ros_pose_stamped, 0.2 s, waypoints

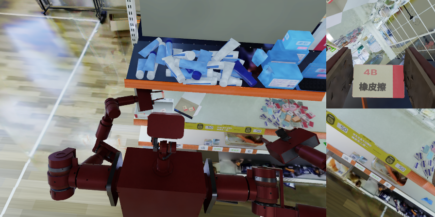R 205 -441 329, 70 12 -70, 46 -83 32, 74. L 495 42 172, 43 -88 -21, 78 24 59, 33. Camera -167 -1 1029, 55 2 -83, 7 -100 2
right_pose: {position: {x: 0.2052, y: -0.4410, z: 0.3289}, orientation: {x: 0.876, y: 0.289, z: 0.383, w: 0.056}}
right_gripper: {position: 0.0740}
left_pose: {position: {x: 0.4953, y: 0.0422, z: 0.1723}, orientation: {x: 0.600, y: 0.495, z: -0.149, w: 0.611}}
left_gripper: {position: 0.0332}

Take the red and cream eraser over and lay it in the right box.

right_pose: {position: {x: 0.2199, y: -0.4173, z: 0.3212}, orientation: {x: 0.873, y: 0.320, z: 0.366, w: 0.025}}
left_pose: {position: {x: 0.4952, y: 0.0422, z: 0.1724}, orientation: {x: 0.600, y: 0.495, z: -0.149, w: 0.611}}
left_gripper: {position: 0.0226}
